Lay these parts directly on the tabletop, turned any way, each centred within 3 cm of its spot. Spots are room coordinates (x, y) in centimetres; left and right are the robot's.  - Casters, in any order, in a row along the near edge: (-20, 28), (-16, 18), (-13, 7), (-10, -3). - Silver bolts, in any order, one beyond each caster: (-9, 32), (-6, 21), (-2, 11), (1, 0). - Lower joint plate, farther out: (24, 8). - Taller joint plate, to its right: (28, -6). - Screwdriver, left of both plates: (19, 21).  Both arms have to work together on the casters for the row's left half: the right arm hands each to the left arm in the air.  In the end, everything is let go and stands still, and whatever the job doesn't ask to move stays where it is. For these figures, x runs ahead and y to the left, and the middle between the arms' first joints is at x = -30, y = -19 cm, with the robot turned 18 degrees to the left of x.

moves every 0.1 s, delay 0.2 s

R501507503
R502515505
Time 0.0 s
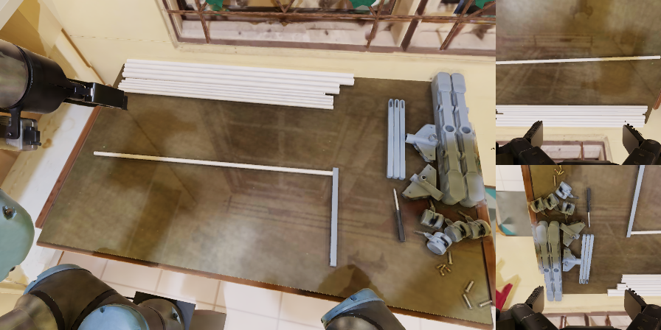C563 R594597306506589546401498517088 L430595334510587547402501518087

R504534512
R505547517
R506563523499500500460
R507568524498500500460
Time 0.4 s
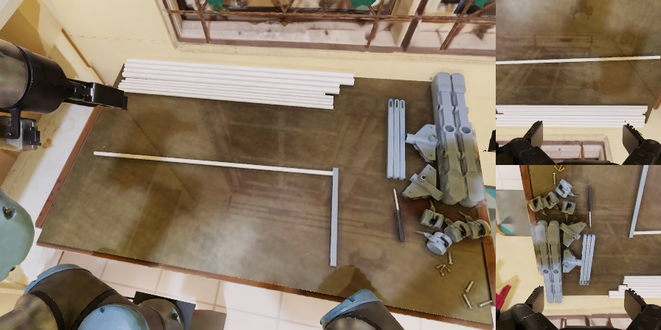C563 R595604309506588546401498517088 L430595334510587547402501518087

R508574525492500502460
R508574525486501503460
R508575525480501504473
R507574525478501503482
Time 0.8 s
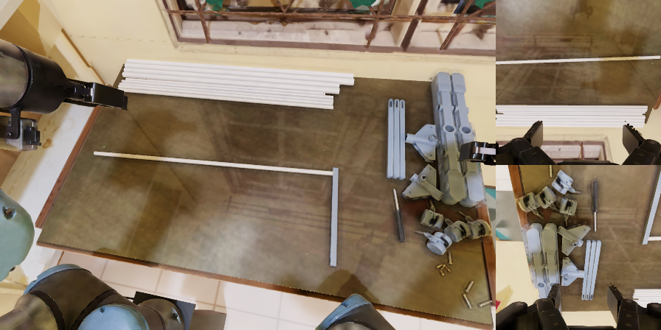C563 R597626317506590544401498517056 L430595334510587547402501518087

R508572525478501503495
R508572525478501503500
R508566523483501503500
R507560521487500502500
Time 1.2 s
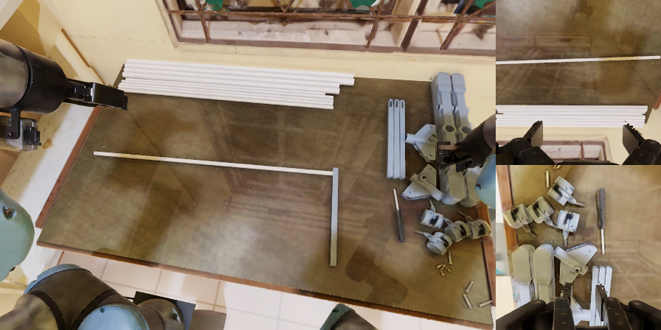C563 R600654326502598518402499518029 L430595334510587547402501518087

R505542515495500501500
R503529511
R502512505
R500506501
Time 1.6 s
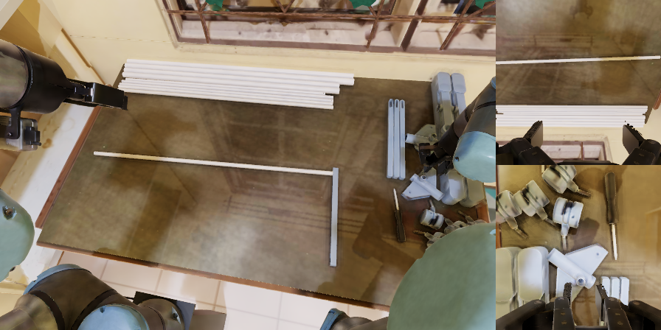C563 R602677334500600500402499519029 L430595334510587547402501518087

hold
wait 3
R500506499
R501512499
R501522499
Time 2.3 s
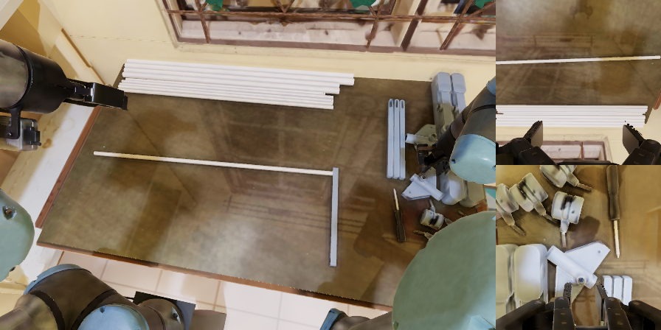C563 R603679335499600501402499519029 L430595334510587547402501518087

R501528499
R500526499
R500521500
R500514500
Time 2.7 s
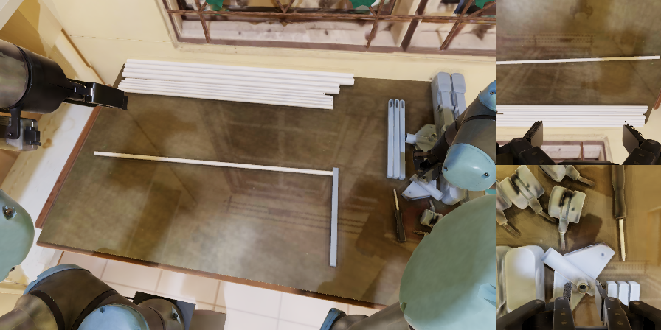C563 R603686334500600501402499519029 L430595334510587547402501518087

R500511500
R500506500
R500505500
R500503500
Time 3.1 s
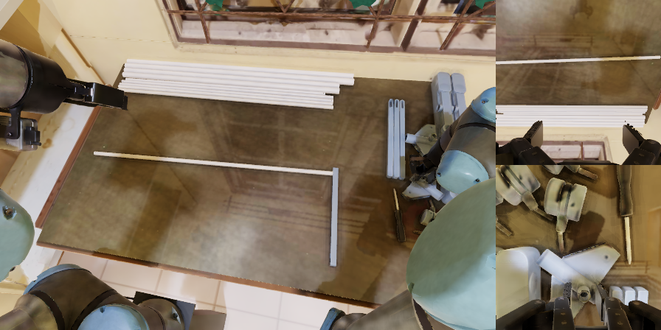C563 R603691334500600501402499519029 L430595334510587547402501518087

R500503500
hold
hold
hold
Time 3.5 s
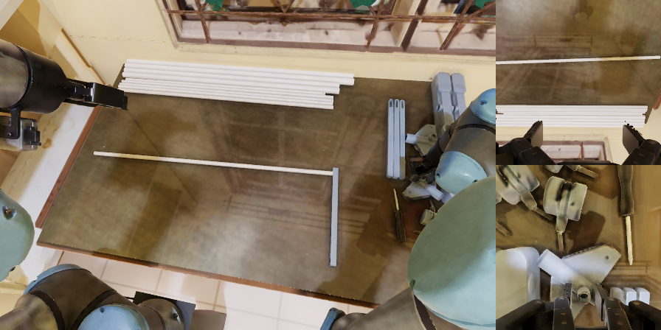C563 R603692334499600501402499519029 L430595334510587547402501518087

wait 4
R500500500499500500471
R500499500499500500471
R500499500500500499471
R501499501500500499485
R501499500500500500485
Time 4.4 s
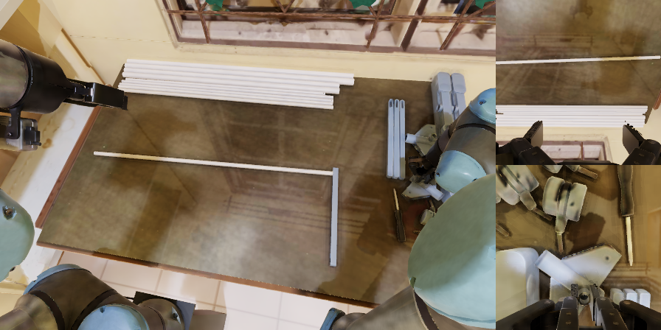C563 R603692334499600500402499519015 L430595334510587547402501518087

R500499500500500500485
hold
hold
hold
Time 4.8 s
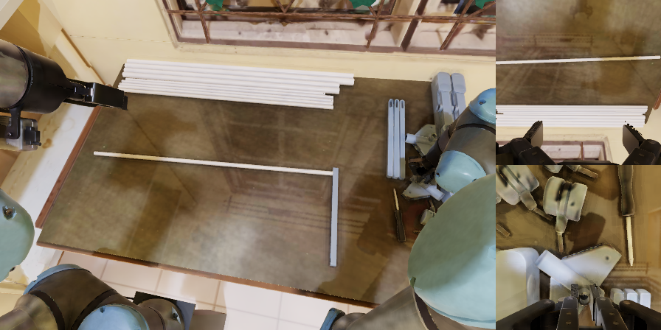C563 R603692334500600500402500519015 L430595334510587547402501518087

hold
R501493500
R501487500
R500471501
R499459502
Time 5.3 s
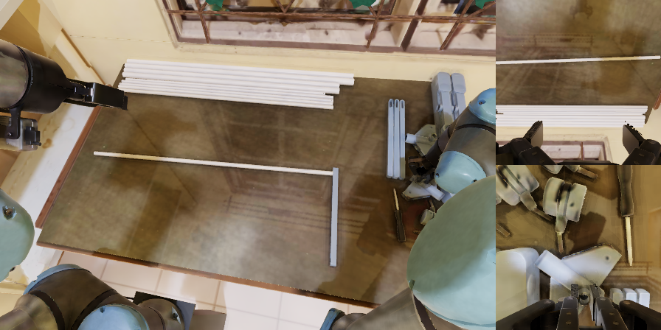C563 R603691334500600500402500519015 L430595334510587547402501518087

R482454510
R466459517
R445472526
R438481530
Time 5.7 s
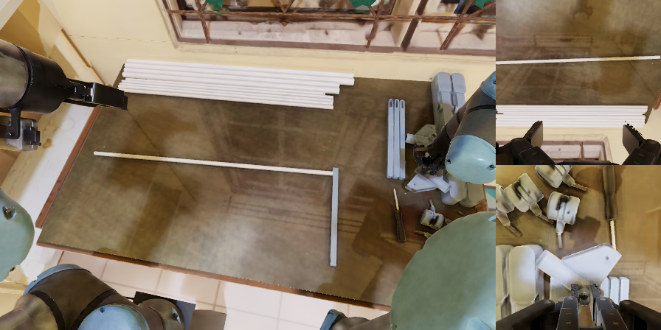C563 R599678336500600500402500519015 L430595334510587547402501518087

R430492533
R431497533
R430500532
R431500532
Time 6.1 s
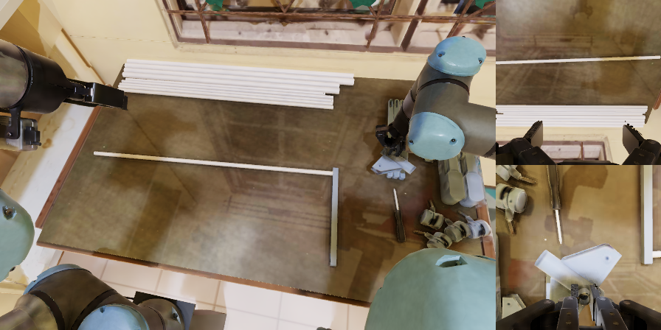C563 R575671346500600500402500519015 L430595334510587547402501518087

R430500533
R430501533
R430501533
R431501532
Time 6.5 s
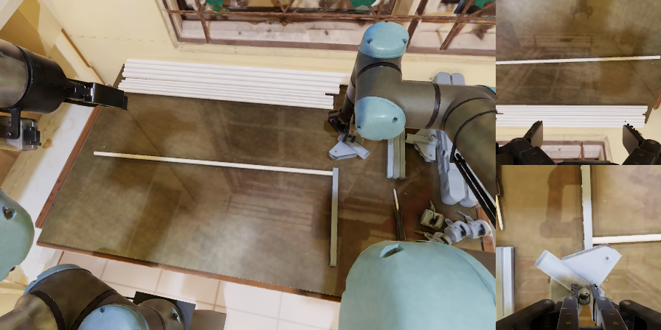C563 R549671358500600500402500519015 L430595334510587547402501518087

R430501533
R430503532
R431510532
R433516531
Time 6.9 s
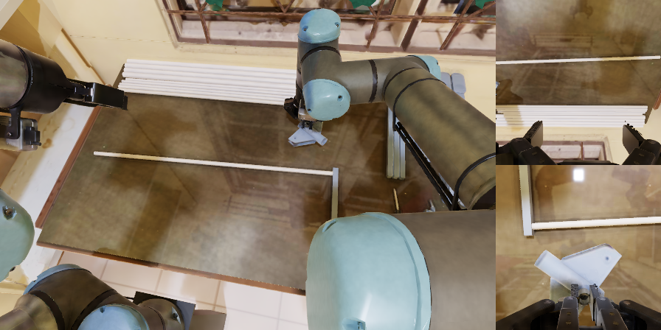C563 R523671369500600500402500519015 L430595334510587547402501518087

R447529525
R461539518
R482539509
R492531504
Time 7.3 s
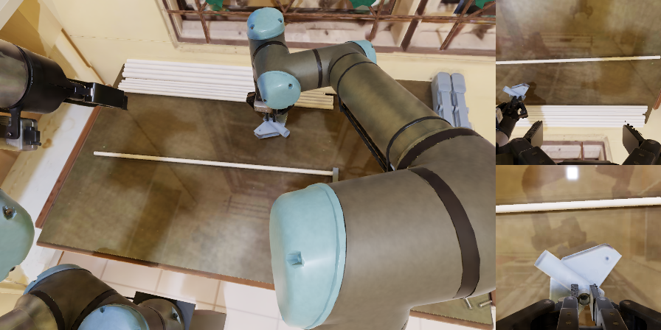C563 R501678379500600500402500519015 L430595334510587547402501518087

R500521501
R500517500
R500510500
R500508500
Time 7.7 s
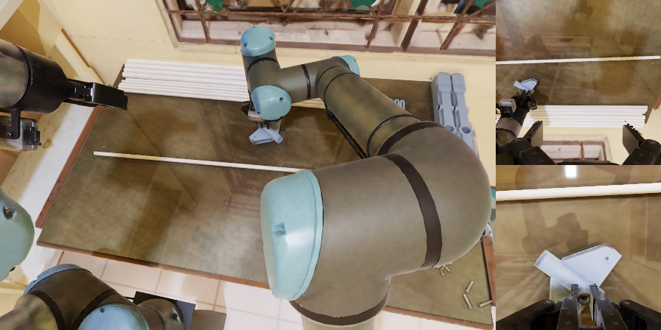C563 R497689381500600500402500519015 L430595334510587547402501518087

R500505500
R500503500
hold
hold
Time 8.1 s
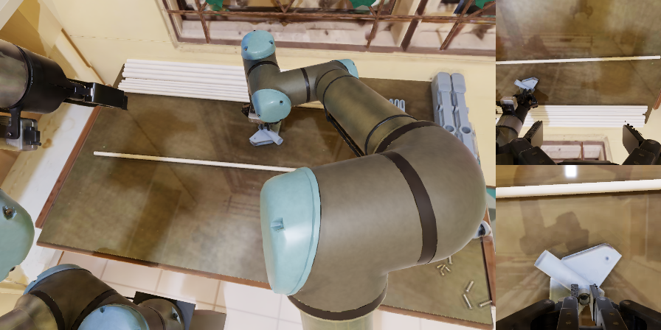C563 R497691381500600500402500519015 L430595334510587547402501518087

R500501500500500500514
R500501500500500500511
R500501500500500500511
R500501500499500500505
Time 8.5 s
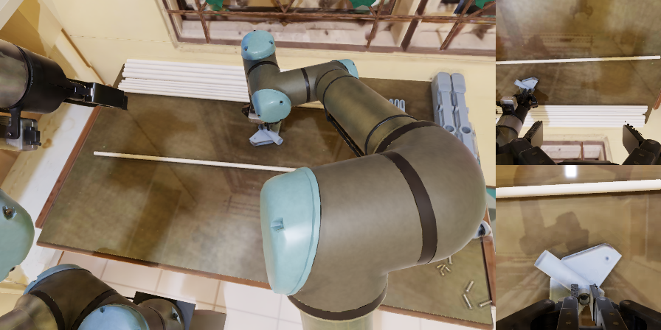C563 R497691381500600500402500519018 L430595334510587547402501518087

hold
hold
hold
hold
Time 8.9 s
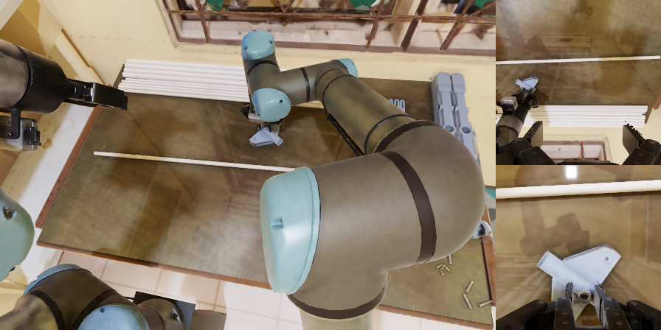C563 R497691381500600500402500519026 L430595334510587547402501518087

R501493500
R502485500
R517473498
R531465496
R554469492
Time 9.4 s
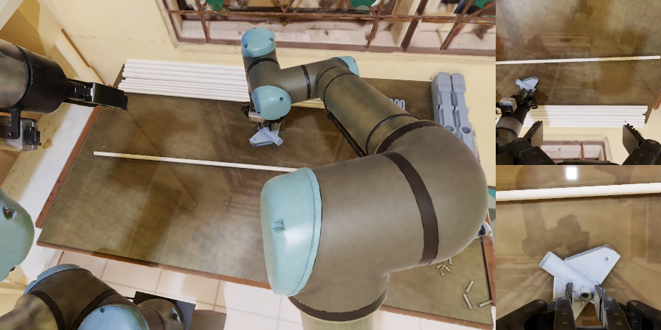C563 R498688381500600499402500519026 L430595334510587547402501518087

R565478489
R574488488
R574492488
R575496489
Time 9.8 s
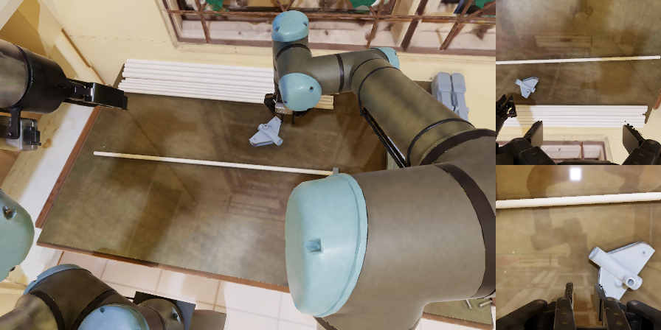C563 R517679378500600499402500519026 L430595334510587547402501518087

R575497488
R575497488
R575497488
R575497489
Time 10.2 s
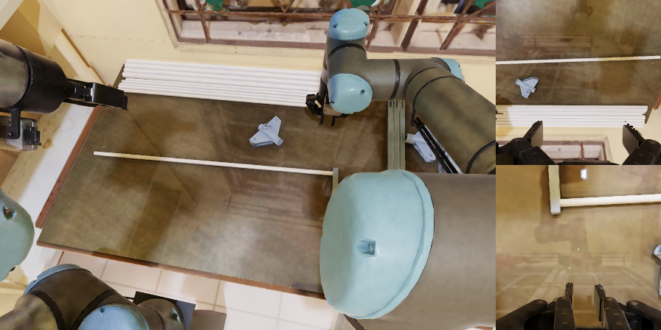C563 R545678374500600499402500519026 L430595334510587547402501518087

R575498488
R575498488
R576498488
R576498488
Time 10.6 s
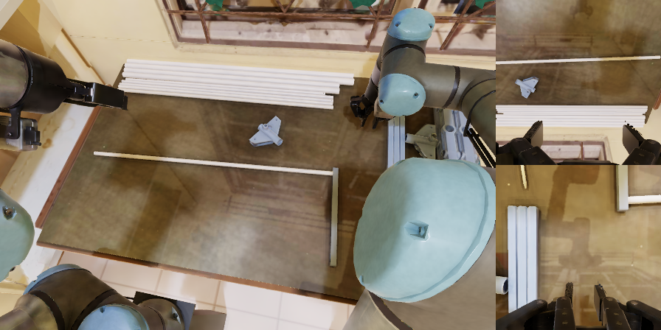C563 R569677371500600499402500519026 L430595334510587547402501518087

R575499488
R567501489
R560503491
R541506493
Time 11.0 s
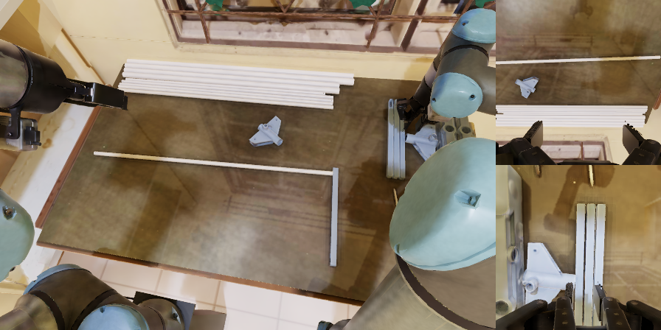C563 R600677366500600500402500519026 L430595334510587547402501518087

R528507496
R511506498
R505503499
hold
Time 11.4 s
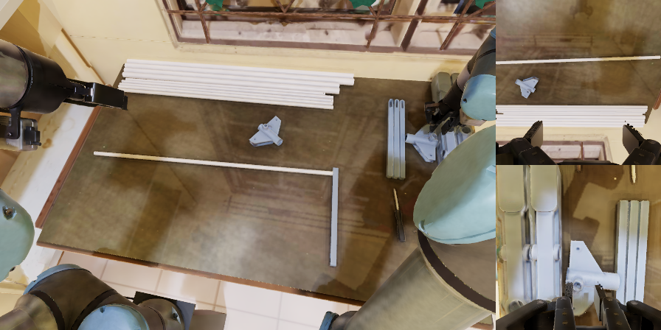C563 R615679364500600500402500519026 L430595334510587547402501518087

hold
R500500500500504500500
R501500501500508500500
R501500501500517500500
R501500501500524500500
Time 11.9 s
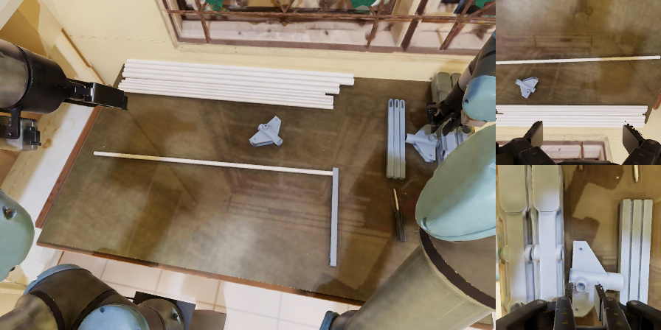C563 R615679364500600500402500522026 L430595334510587547402501518087

R500500500500534500500
R500500500500539500500
R501500500500542500500
R501500500500541500500
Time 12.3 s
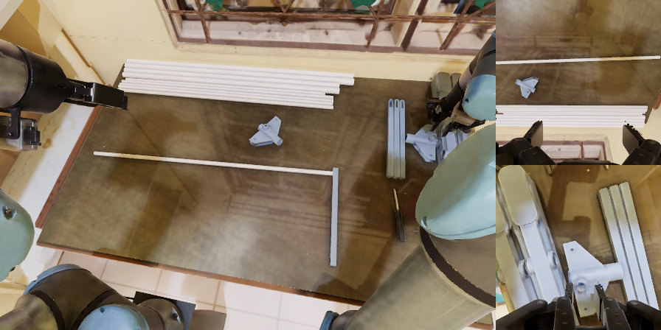C563 R616679365500600500415500553026 L430595334510587547402501518087

R501500500500537500500
R500500501500532500500
R500500501500522500500
R500500501500515500500
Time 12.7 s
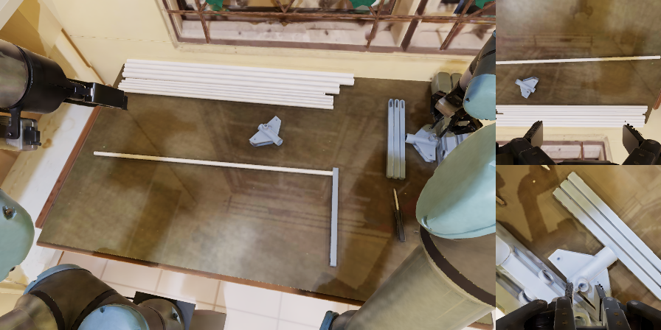C563 R616679364500600500451500587026 L430595334510587547402501518087

R500500500500507500500
hold
hold
hold
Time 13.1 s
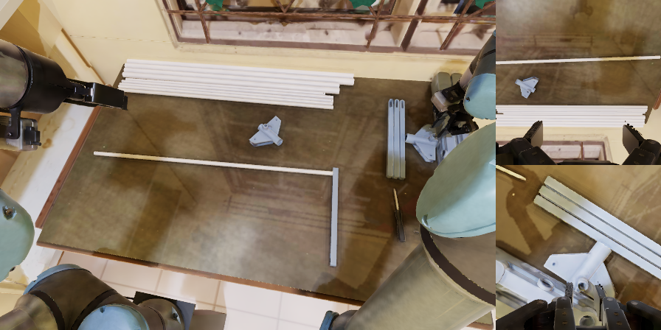C563 R616679365500600500468500595026 L430595334510587547402501518087

R500507500
R500514501
R500521501
R500522500
R499518499
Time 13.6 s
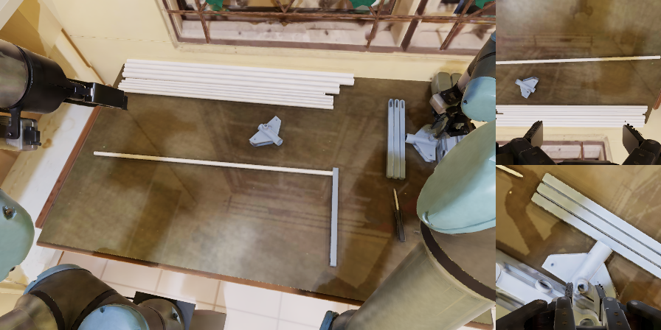C563 R616682365500600500468500595026 L430595334510587547402501518087

R499513499
R500508500
R500506500
R500503500
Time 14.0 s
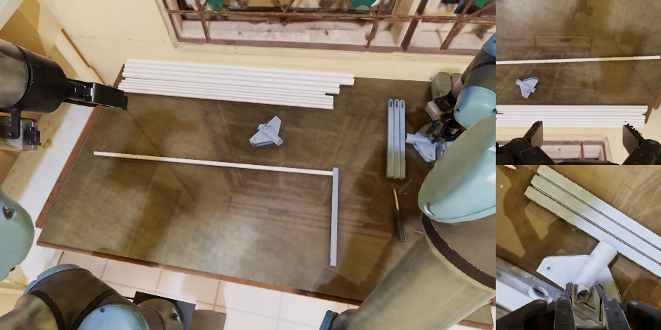C563 R616688365500600500468500595026 L430595334510587547402501518087

hold
hold
hold
R499501500501500500474
R499501500501500500474
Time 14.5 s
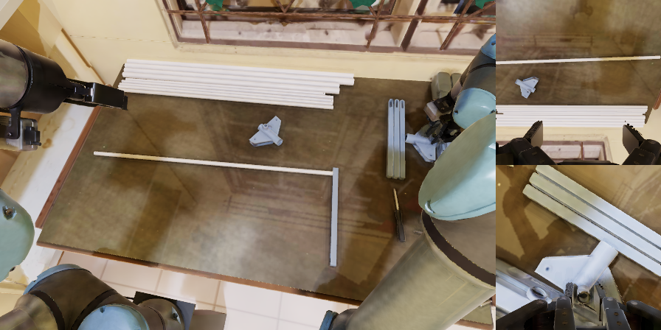C563 R616689365500600500468500595026 L430595334510587547402501518087

R500500499500500500475
R501498500500500500486
R501498500500500500486
R501498501500500499486
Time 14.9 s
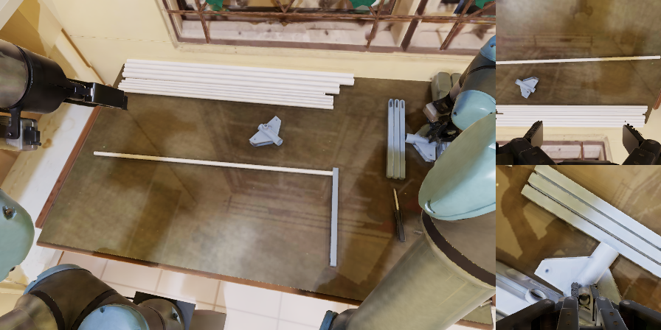C563 R616690365500600501468499595014 L430595334510587547402501518087

hold
hold
hold
hold
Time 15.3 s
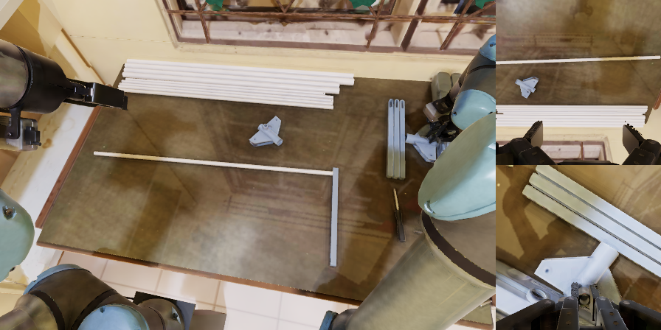C563 R616690365500600500468500595014 L430595334510587547402501518087

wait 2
R500493500
R500488500
R499473500
R499463500
R484457501
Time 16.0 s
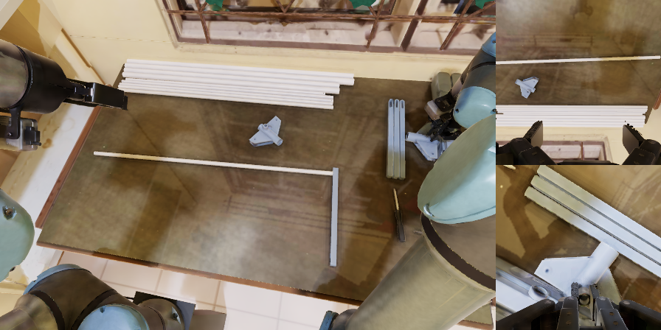C563 R616688365500600500468500595014 L430595334510587547402501518087

R469459502
R446470504
R436479505
R427491505
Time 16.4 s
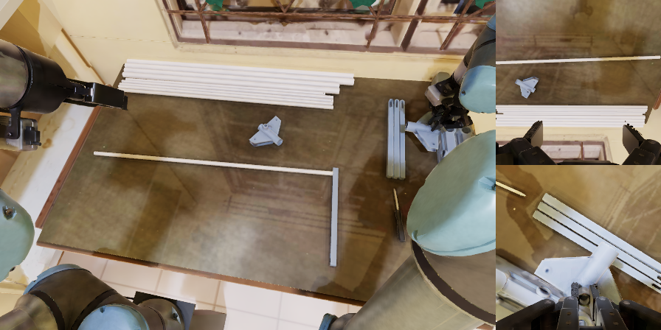C563 R608672365500600500468500595014 L430595334510587547402501518087

R427495504
R426499504
R426500504
R426503504
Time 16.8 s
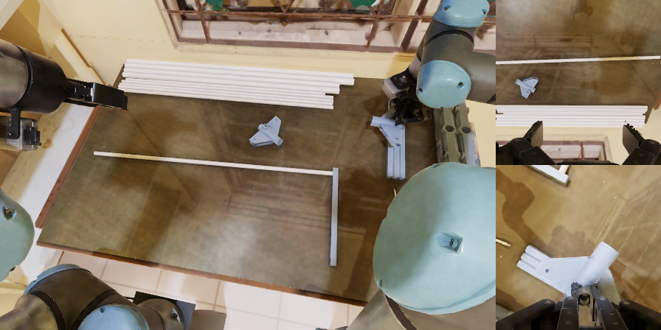C563 R582668367500600500468500595014 L430595334510587547402501518087

R426505504
R429514504
R432522505
R452533503
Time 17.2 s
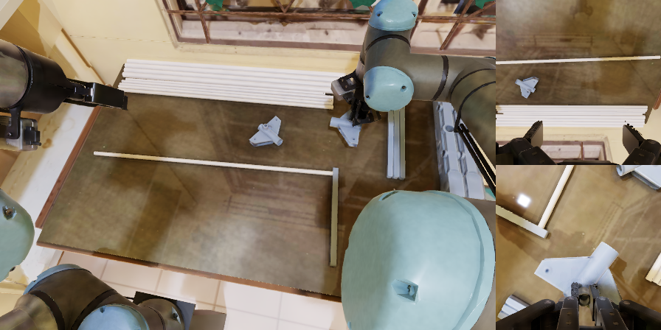C563 R555669368501600500468500595014 L430595334510587547402501518087

R468540501
R488537500
R494530499
R500520499
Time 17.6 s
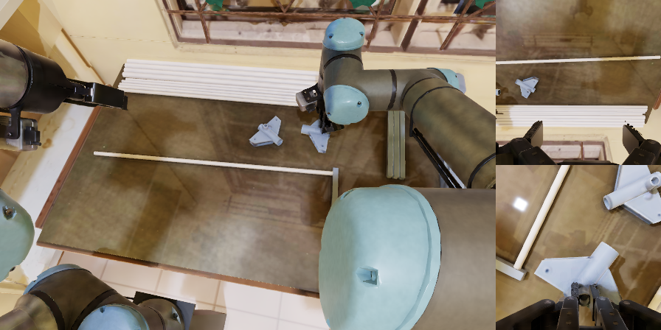C563 R539680370501600501468500595014 L430595334510587547402501518087

R500515499
R500510499
R500508499
R500505498
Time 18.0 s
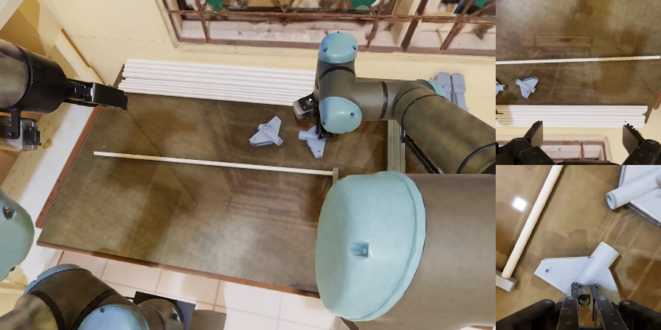C563 R538687370501600500468500595014 L430595334510587547402501518087

R500503499
R500502498
hold
hold
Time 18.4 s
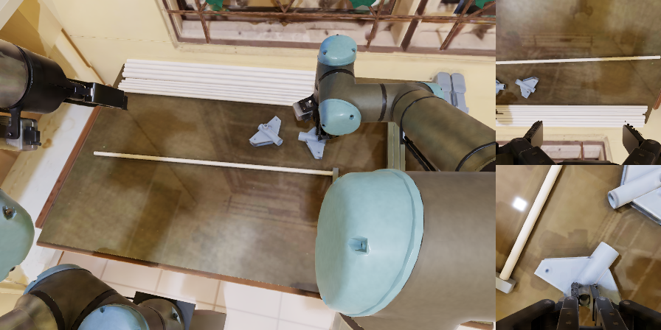C563 R538688369501600500468500595014 L430595334510587547402501518087

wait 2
R500501500500500500520
R500500500500500500520
R500500500500500500520
R500501500500500500512
hold
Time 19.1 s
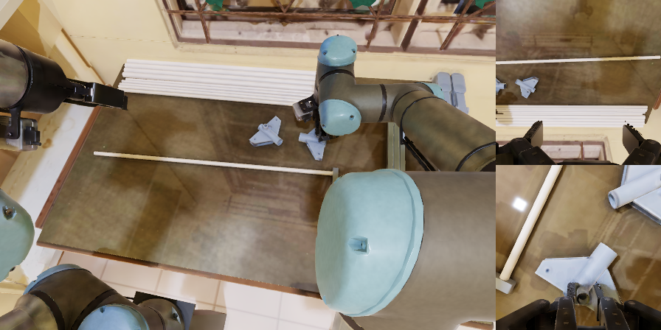C563 R538688369500600500468500595022 L430595334510587547402501518087

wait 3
R501493498
R502485497
R513476482500494500500
R522472470500488500500
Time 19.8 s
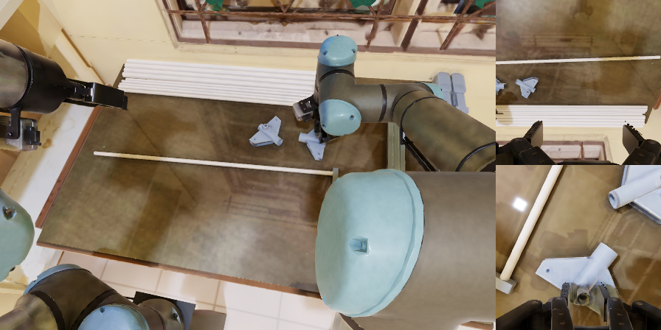C563 R538688369500600500468500595034 L430595334510587547402501518087

R535477451500478500500
R541485443500471500500
R546493437501464500500
R545496437501461500500
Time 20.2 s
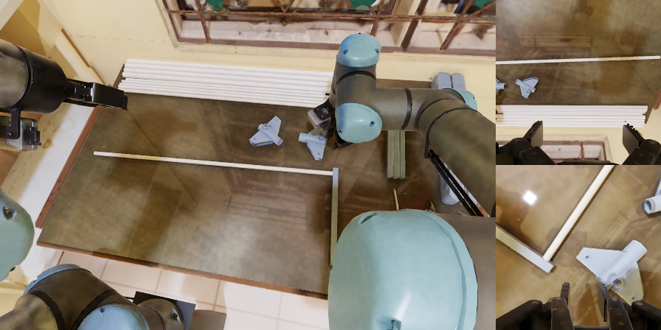C563 R547680356500600500451500587034 L430595334510587547402501518087

R545499438501460500500
R545500438500459500500
R545503438500462500500
R544505438500465500500
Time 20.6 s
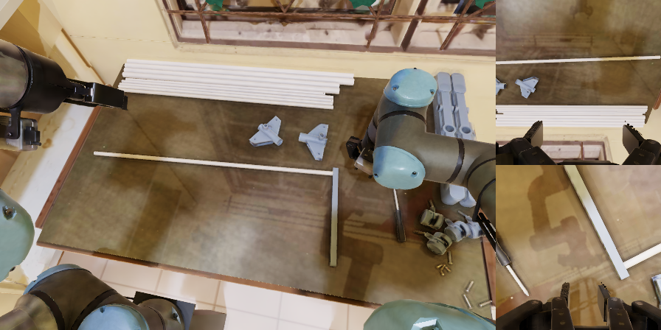C563 R564679333500600500415500553034 L430595334510587547402501518087

R539512445500474500500
R534518453500480500500
R521521471500490500500
R511519485501496500500
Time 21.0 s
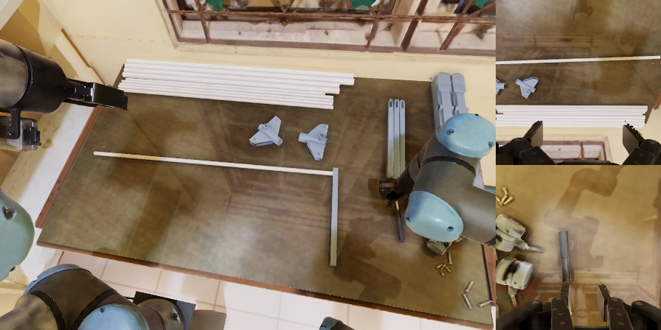C563 R580682312500600500401500514034 L430595334510587547402501518087

R502511497
R501505499
hold
hold
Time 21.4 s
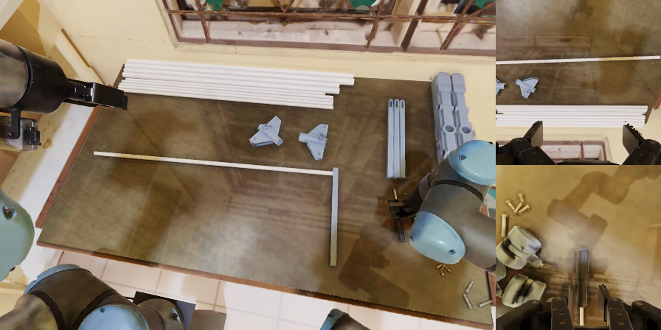C563 R584688306500600500400500508034 L430595334510587547402501518087

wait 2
R500507501
R500514501
R500521500
R499522500
R499518499
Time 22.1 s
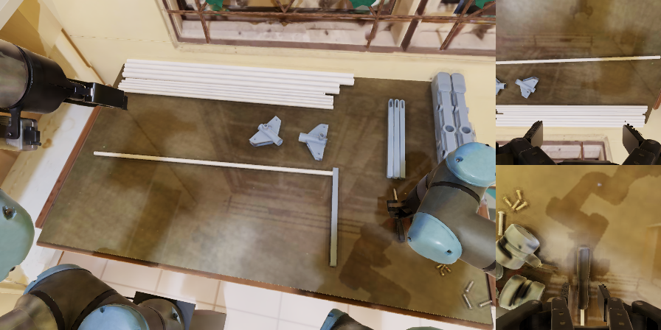C563 R584691306500600501400500508034 L430595334510587547402501518087

R499513499
R500507499
R500506500
R500503499
